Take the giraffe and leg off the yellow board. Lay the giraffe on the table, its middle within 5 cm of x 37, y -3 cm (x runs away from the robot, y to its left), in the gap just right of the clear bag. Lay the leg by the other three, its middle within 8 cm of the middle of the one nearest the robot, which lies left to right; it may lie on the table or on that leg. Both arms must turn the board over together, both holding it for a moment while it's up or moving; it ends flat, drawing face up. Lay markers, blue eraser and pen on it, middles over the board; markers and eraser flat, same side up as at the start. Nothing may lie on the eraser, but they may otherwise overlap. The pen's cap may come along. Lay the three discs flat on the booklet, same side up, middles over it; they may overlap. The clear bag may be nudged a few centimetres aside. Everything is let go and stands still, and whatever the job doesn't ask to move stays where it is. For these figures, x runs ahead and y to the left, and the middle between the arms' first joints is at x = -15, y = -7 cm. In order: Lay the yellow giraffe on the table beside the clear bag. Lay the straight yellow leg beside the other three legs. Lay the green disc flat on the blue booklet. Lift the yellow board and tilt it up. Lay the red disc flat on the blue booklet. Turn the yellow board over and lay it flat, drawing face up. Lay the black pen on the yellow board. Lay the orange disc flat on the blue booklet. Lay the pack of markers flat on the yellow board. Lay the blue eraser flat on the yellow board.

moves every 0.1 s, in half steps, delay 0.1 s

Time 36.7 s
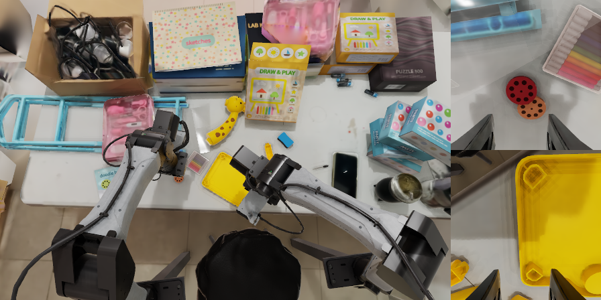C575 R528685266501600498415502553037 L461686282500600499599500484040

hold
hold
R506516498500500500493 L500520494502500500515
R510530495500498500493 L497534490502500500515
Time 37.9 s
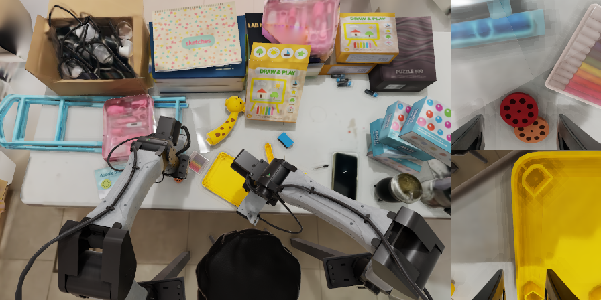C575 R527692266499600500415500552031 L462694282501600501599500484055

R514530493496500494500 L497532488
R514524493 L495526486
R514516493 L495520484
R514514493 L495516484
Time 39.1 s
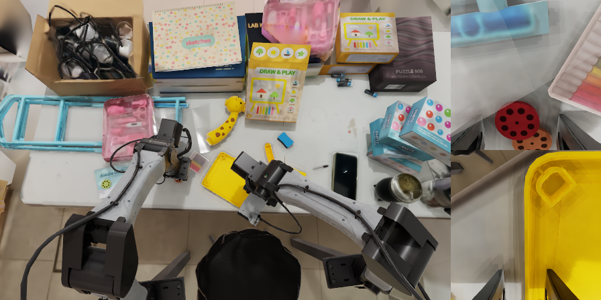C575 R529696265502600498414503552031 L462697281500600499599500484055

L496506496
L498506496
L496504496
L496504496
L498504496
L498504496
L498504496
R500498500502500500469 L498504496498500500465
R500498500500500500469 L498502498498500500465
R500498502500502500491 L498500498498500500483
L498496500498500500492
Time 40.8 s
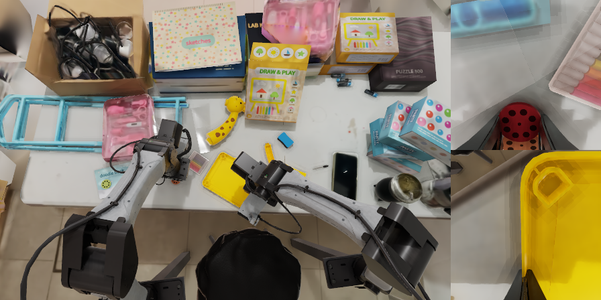C575 R529696265502600498414503552002 L461697280500600497599500484029

L478418524512500499490
L452412522516500499490
L443414518516502497490
L427428520516504497490
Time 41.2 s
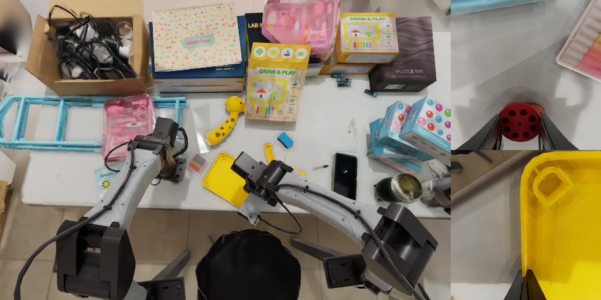C575 R529696265502600498414503552002 L458692278500600494599499485029

L421444516516506499490
L413454515514508499490
L437456511512508499490
L436462505510508499490
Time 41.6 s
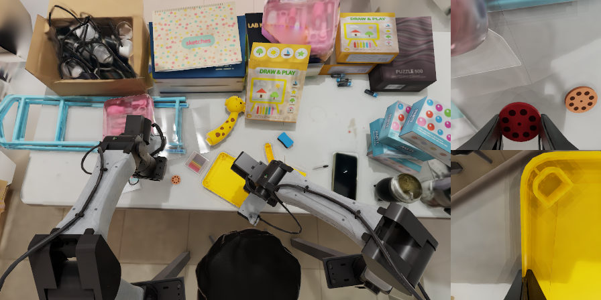C575 R529696265502600498415503552002 L445689279500600496599499487029

L430462503510508501490
L416462500510508501490
L434462501510508501490
L434462503510508501490
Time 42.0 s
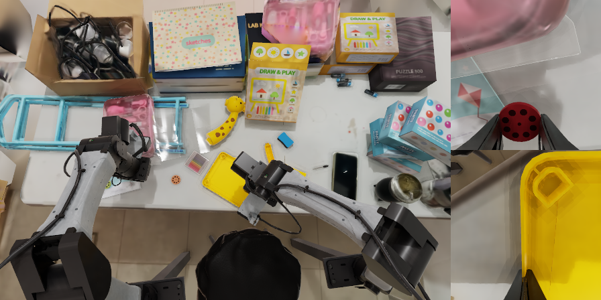C575 R529696266502600498415502552002 L434689278501600496599498487029

L426462504508508501490
L412462503508508501490
L431462511510508503490
L445484514510510503490
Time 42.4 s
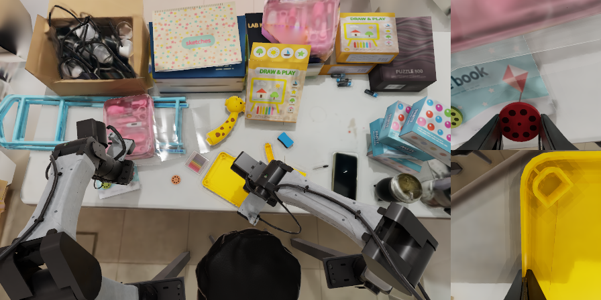C575 R529696266502600498415502552002 L423688276502600495599498487029

L455502511508508501490
L457512511506508502490
L458516503502506502490
L468514502
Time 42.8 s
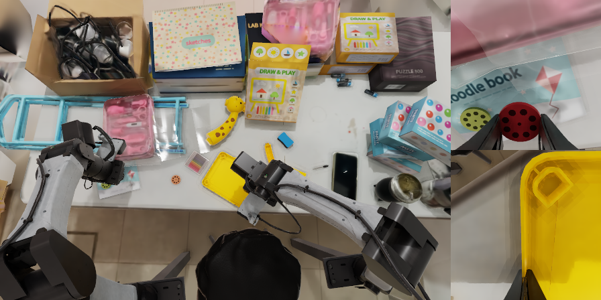C575 R528696266501600498415502552002 L417689276501600498599499486029

L478512502
L484512501
L488512499
L490512499
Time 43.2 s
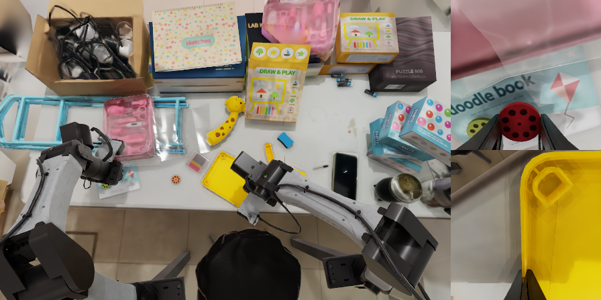C575 R528696266501600498415502552002 L415692277501600498599499484029

L490512499
L490512499
L490508499
L490502499
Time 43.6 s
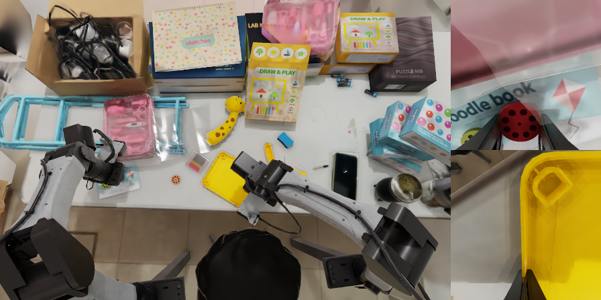C575 R528696266501600498415502552002 L415695277501600498599499484029

L488498501
L488496501
L488496501
L490494503
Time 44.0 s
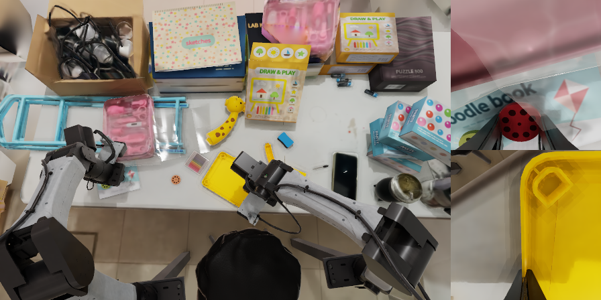C575 R528696266501600498415502552002 L414696276501600498599499484029

L494494502
L496496504
L496496504
L496496504
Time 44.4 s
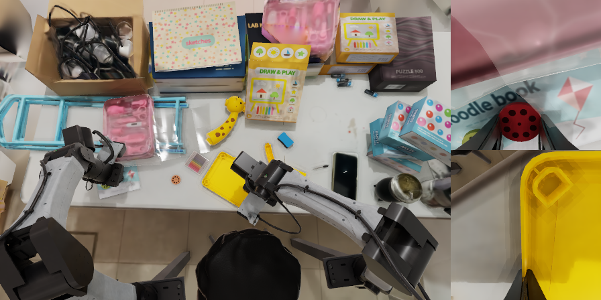C575 R528696266501600498415502552002 L414696276501600498598499483029

L498496504
L498496506
L498496506
L498496504
L498496504
L498496504
L500498502
L500498500
hold
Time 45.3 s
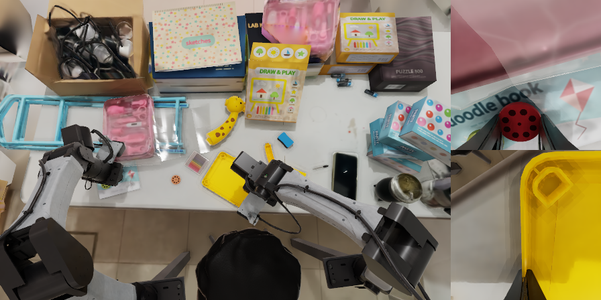C575 R528696266501600498415502552002 L413695277501600499598499483029

hold
L500500500500498500526
L500500500500500500526
L500500500500500500516
hold
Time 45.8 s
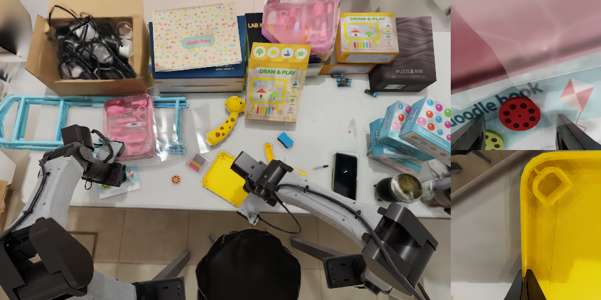C575 R528696266501600498415502552002 L413695277501600499598499483054

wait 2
R498486500502498502499 L500488502
R496472502 L498476504502500500500
R490460501507510512499 L497456508
R482450497512524523499 L497440508506500502500
R477442494516534531499 L511422509511500487500
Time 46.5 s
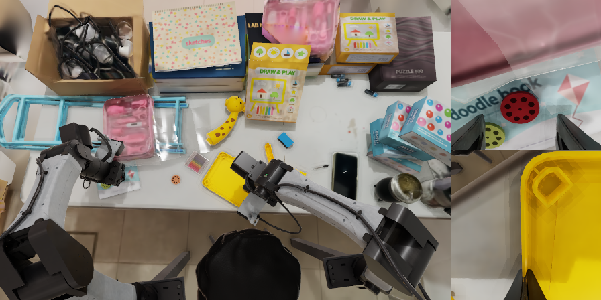C575 R528695266501600499415501553002 L413693277501600497598498483054

R477436488519540533499 L525406508518500471500
R477438484516540531499 L551410510523502462500
R481444481514540529499 L577424512527504456500
R487456487510534525499 L579444510523504462500
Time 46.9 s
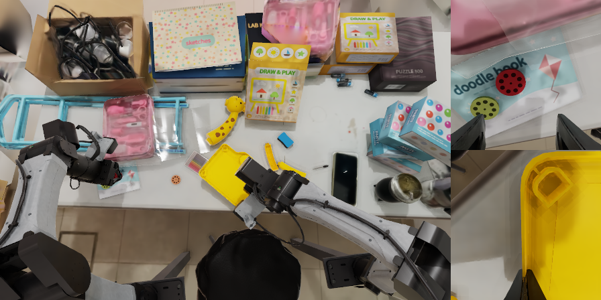C575 R525688265487599509426484565002 L416683276512599500598488484054

R487456489510534525499 L587450505521504458500
R487454491512536525499 L598452496517504455500
R487454491512532523499 L594460491513506459500
R487452491512534525499 L600458492515506457500
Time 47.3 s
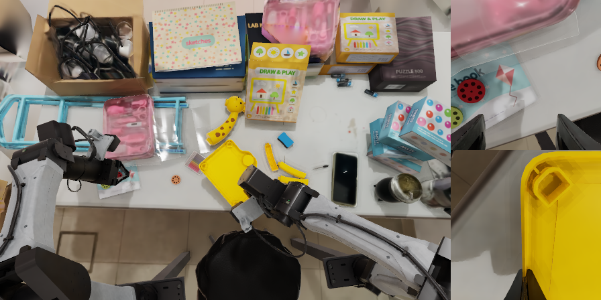C575 R523684263479596517438473574002 L425677277529595508594472483054

R485450493512536527499 L606456490515504455500
R489454493512532525499 L597458489513504459500
R490452495512532527499 L599454488513504455500
R490450495514536527499 L603452488512502453500
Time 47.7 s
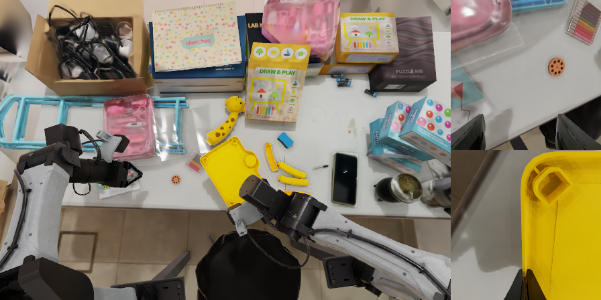C575 R520680262472592526452463579002 L436673276545588512588458478054

R492454495512532525499 L593456489511502457500
R496464498510524519499 L599450488513502455500
R502472502505516514499 L603448488514500451500
R502478502505512510499 L591452489513500457500
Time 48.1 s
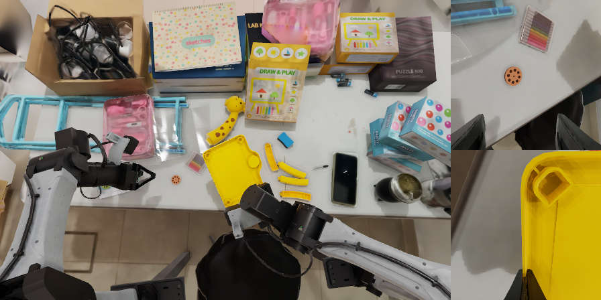C575 R519677261468589533464456582002 L448669275561578514579444475054

R500476502505508510499 L595448487510500453500
R500476500505506508499 L599446486510502451500
R500478500505506508499 L589450483509502455500
R498480500505504508499 L591446481508502453500
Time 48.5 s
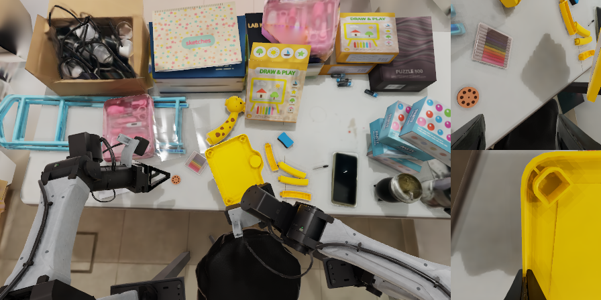C575 R519676261468588535467455583002 L460665275574565518567432471054

R500488500502504506499 L595444481508502449500
R500496500 L587448477504502454500
L590450475500502454500
L594454477500502454500
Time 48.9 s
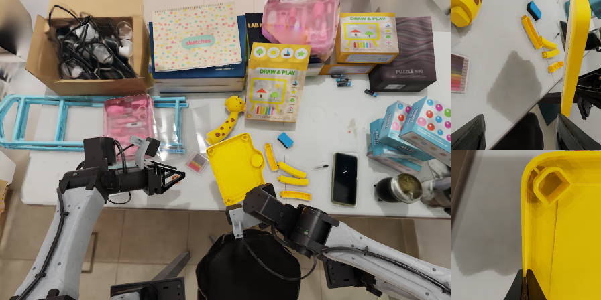C575 R519674261466587537470453583002 L471661275584550523555425464054

L596456471494504454500
L586472467481504463500
L570488469476504474500
L558498473477504482500
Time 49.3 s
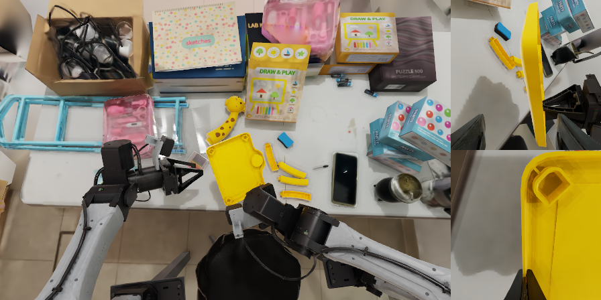C575 R519674261466587537470453583002 L484657276590535526543421457054

L546500476481502485500
L539500479485502489500
L531504480485502493500
L527506480488502495500
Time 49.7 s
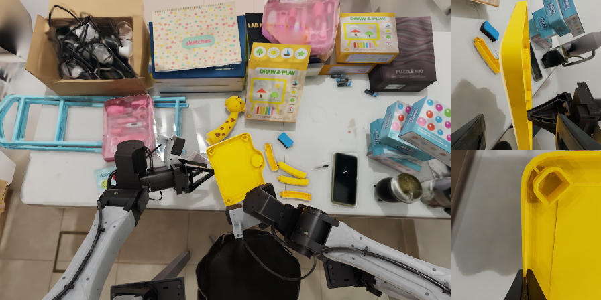C575 R519674261466587537470453583002 L491656276592531524538417460054

L525508482492502497500
L525512484492502497500
L525514484492504497500
L519514483490504497500
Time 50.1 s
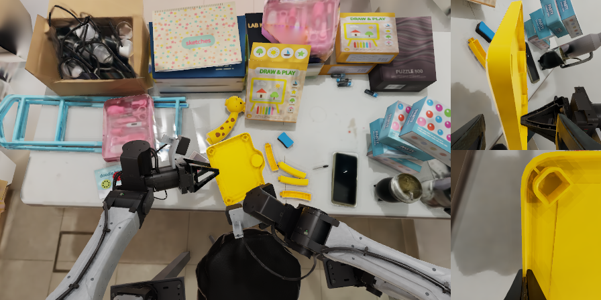C575 R519674261466587537470453583002 L494656276592530524537416460054

L515516481490502499500
L511516483490502499500
L509516483492504499500
L509514481494504498500
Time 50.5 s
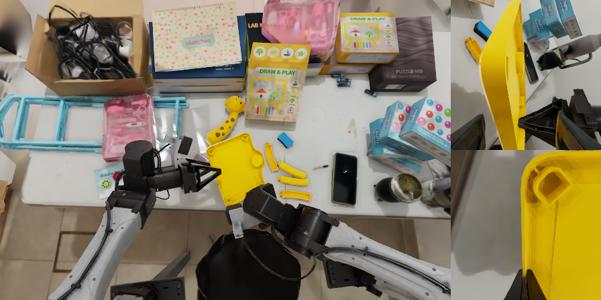C575 R519674261466587537470453583002 L495656276592530524537416462054

L509514481494504498500
L507512483494504498500
L505504492
L504502496
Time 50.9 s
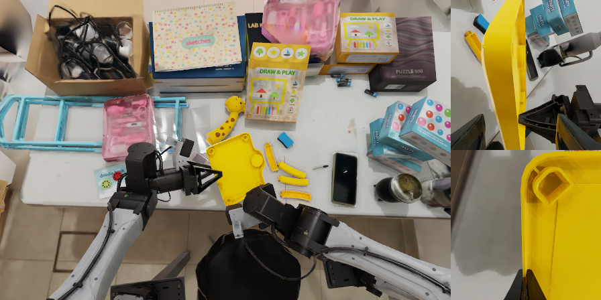C575 R519674261466587537470453583002 L495658275593530522537415463054

L502502496
L502502496
hold
hold
hold
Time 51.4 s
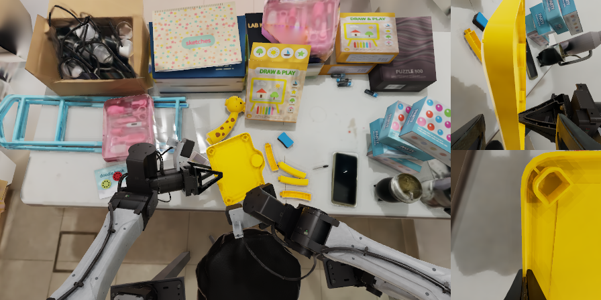C575 R519674261466587537470453583002 L496658274593530522537414464054

hold
hold
L500498500500500500460
L500500500500500500460
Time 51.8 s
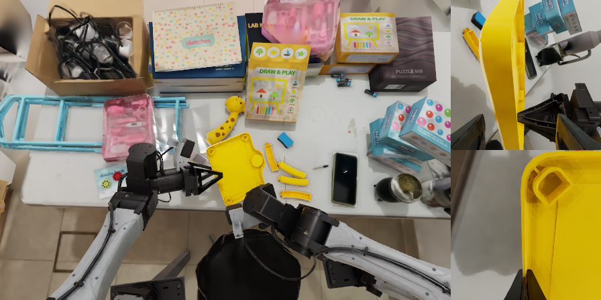C575 R519674261466587537470453583002 L496658274593530521536414464044

L500500500500500500467
L504490496502504498485
L504490494502504496487
L504490496502504496487
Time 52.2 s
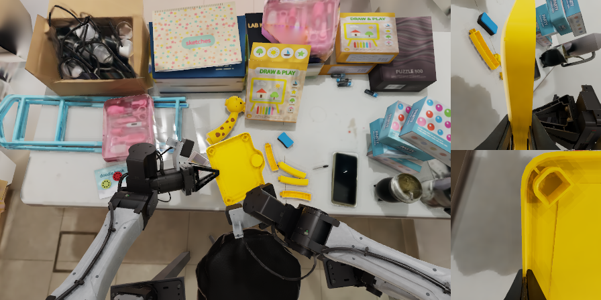C575 R519674261466586537470453583002 L495659275592532523538414465014

L504490494502504496487
R496512504514502505499 L508490495516506505490
R491522511527504512499 L510488495529510512490
R494518506523504510499 L510488495527508510490
R496510506525504510499 L512480493529510510490
R495506510527504510499 L512476493531510510490
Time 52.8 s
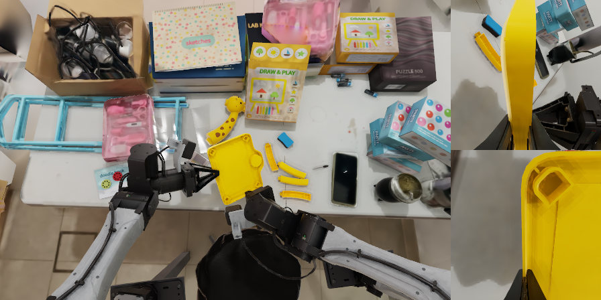C575 R517678262462580546475443578002 L495660275591535524542421456014

R495506510529504510499 L510476493531510512490
R497502508521502506499 L508478493523508506490
R495502508518502505499 L508480495523506506490
R493506513521504506499 L506482498523506508490
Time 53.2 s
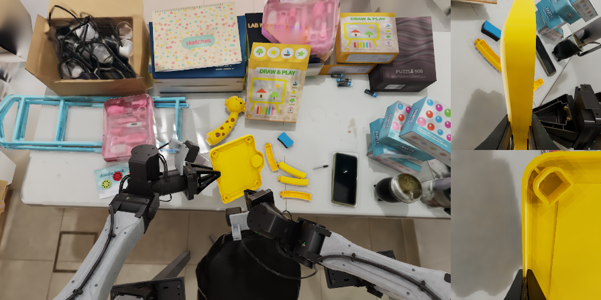C575 R517679263458571557480432571002 L496659275590536525544429445014

R491508513523504508499 L506484496525506510490
R493510511523504506499 L508486495525506512490
R494506506514502503499 L508486493519504507490
R496504502508500499499 L506488494510504503490
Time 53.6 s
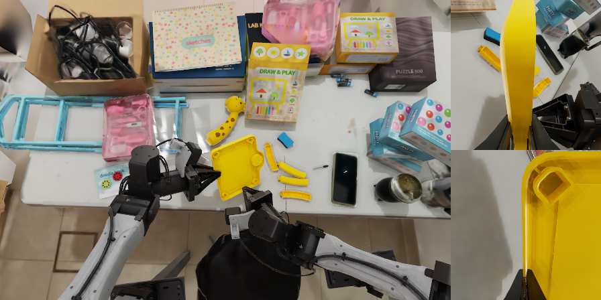C575 R516681266456562565486423563002 L496658275588538527546438436014

L506490494506502502490
L506492496
L506492496
L506492494
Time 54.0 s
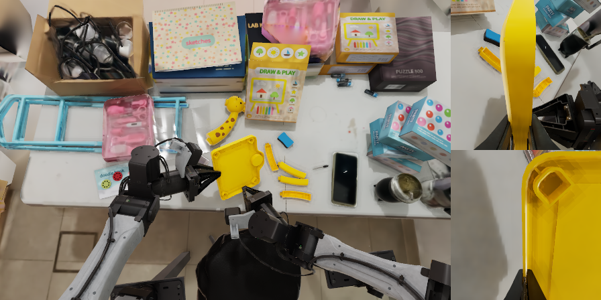C575 R515681266456560567486422561002 L496658275588538527546440435014

L506492494
R498504498 L506494496
R500506498 L506496496
R500506496 L506496496
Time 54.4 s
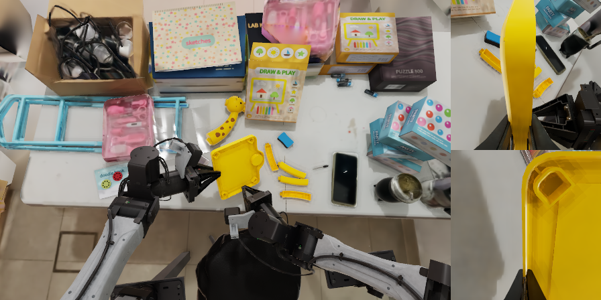C575 R515680266456559568486421560002 L496657275588538528547441434014

R500504496 L504498496
R500504496 L504498496
R500504496 L504498496
R500504496 L504498496
R500504498 L502498498
L502498498
L502498498
L502498498
L502498498
L502498498
L502498498
R500502498500498500533 L502498498
R500502498500500500533 L502498498
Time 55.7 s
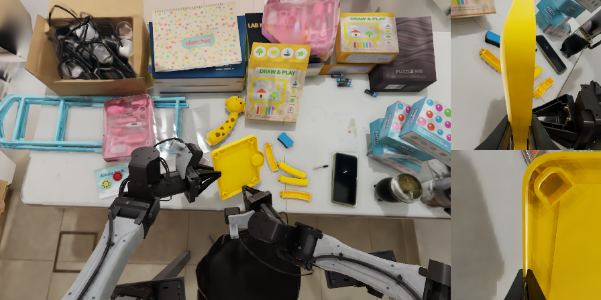C575 R515681266456560567485421560008 L497657274588539529547442434014

R502500502498502502520
R507494510498508506500 L498496500
R507494510498508506500 L498496500
R504494506498506506500 L498496500
R525480490496506502500 L498496500
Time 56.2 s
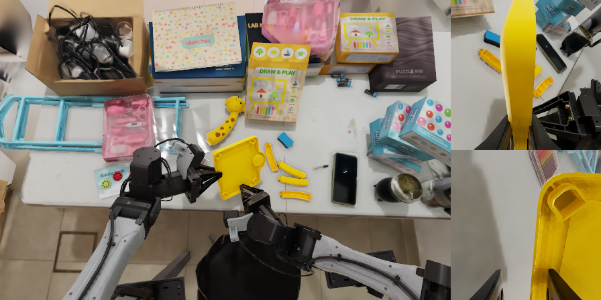C575 R514682265455560566482422560033 L497658274588539528547443433014

R546464474492506499500 L498496500
R556454466492504499500
R565460485486504497500 L493502509513500509490
R572472500479502492500 L485508519528498520490
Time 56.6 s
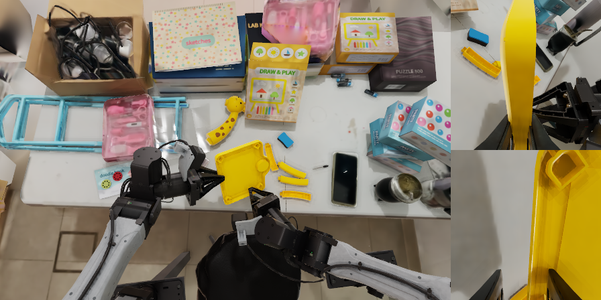C575 R522678261459565564480426564033 L499656271591534522540438433014

R565482507479502492500 L484508525534498523490
R561478513477500494500 L486504529544500527490
R563474513475496492500 L486500531550502528490
R547466516480496496500 L485496535550500528490
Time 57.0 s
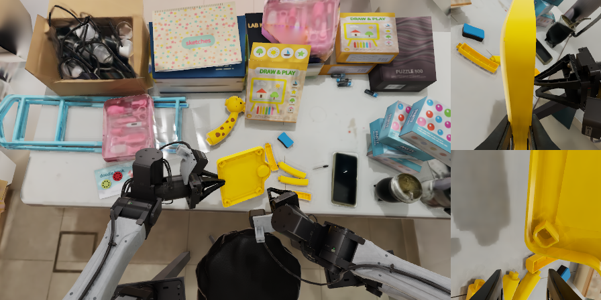C575 R536678262470578554476439575033 L499657269591536519537443427014

R541458517482492497500 L483494539552500530490
R549460516479492494500 L481492542557500532490
R545464517482492495500 L481494542552500530490
R544462521482490497500 L481494540554500530490
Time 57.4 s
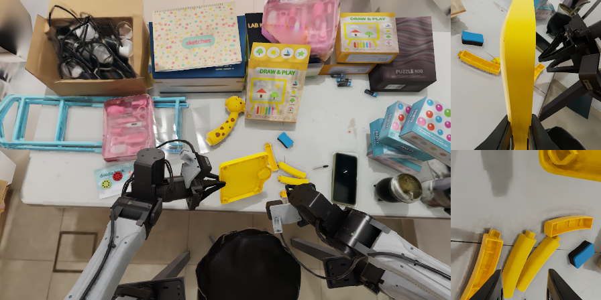C575 R548677263478588541473454584033 L499657268591538518535458416014

R554466522479490494500 L483496539557500532490
R548470520482490495500 L483496539552500530490
R544482527482490495500 L481498540552500530490
R551498532475492494500 L481498540554500530490
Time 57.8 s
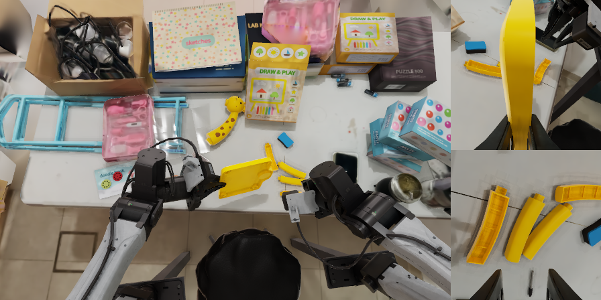C575 R559674266483594529472467590033 L500656268590540519531475408014

R549504532478494496500 L481498540550500530490
R543512541478496500500 L483498537550500530490
R540520545476496502500 L483500539550500530490
R540526549476500502500 L483500539552500530490
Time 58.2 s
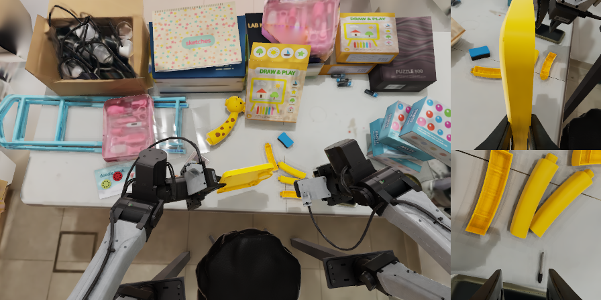C575 R569677272488598515474483595033 L500657268588542520525491404014

R540530549476500504500 L481502540552500530490
R540532551476502504500 L481502538552500530490
R540534553476502504500 L481504538552500528490
R523520536486498505500 L483510537556504530490
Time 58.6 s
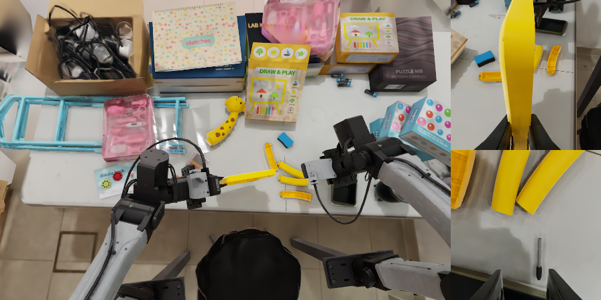C575 R577685280489599500479498598033 L500656268587544521519509402014

R508502519494496504500 L483516533559506532490
R497488508500494504500 L484526531561508533490
R497488508502496504500 L484534529561510535490
R498492506 L484542525559510536490
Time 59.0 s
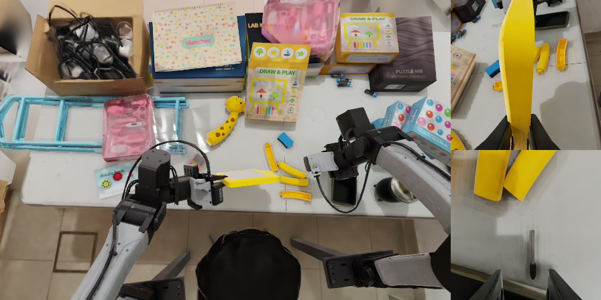C575 R579687283488599495480502598033 L502656269587543523508533406014

R498492506 L484546527559510536490
R498492506 L484550527557510536490
R500494504 L484554527557510536490
L486560527555510536490
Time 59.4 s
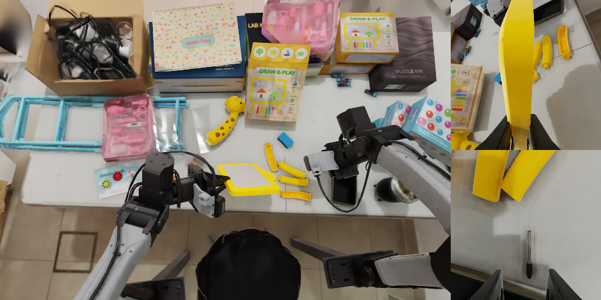C575 R578686283487599496478501598033 L503657269587543524495556418014

L486564527553510536490
L484566527553510536490
L484564527553510536490
L484564527553510536490
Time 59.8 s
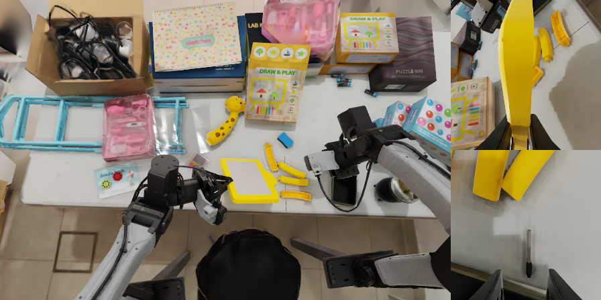C575 R579686284487599496478501598033 L504661268587543524481574435014

L484566527553510536490
L480570528553508532490
L478574528550504528490
L476570524540500527490
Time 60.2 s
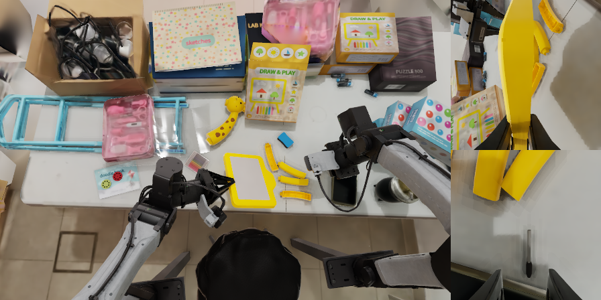C575 R579686284487599496478501598033 L506666269587542525470586459014

L476566522526494524490
L476558526518490521490
L478556528511486519490
L478556526508486519490
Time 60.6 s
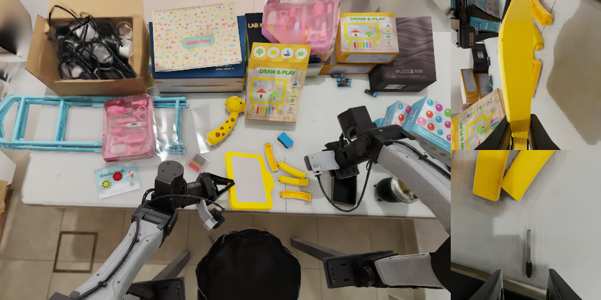C575 R579686284487599496478501598033 L506670268587542525466589471014

L476556526505484518490
L476554526505484518490
L476548526503484518490
L476542526503484518490
